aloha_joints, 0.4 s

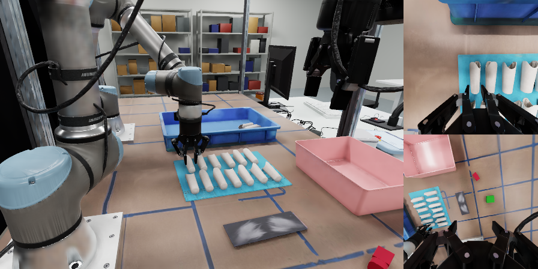R joints 65 -89 86 -83 -91 -13, 496 -461 350, -7 1 -100, -21 -98 0, 87. L joints -129 -110 -112 -49 91 -130, 337 -57 44, -1 3 -100, 100 3 -1, 32. Camera 213 -791 448, 20 90 -37, 98 -22 1
[-2.243, -1.925, -1.951, -0.852, 1.596, -2.270, 0.36, 1.137, -1.553, 1.496, -1.456, -1.583, -0.228, 0.99]

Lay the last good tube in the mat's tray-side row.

[-2.136, -1.752, -1.906, -1.062, 1.589, -2.163, 0.82, 1.137, -1.553, 1.496, -1.456, -1.583, -0.228, 1.00]
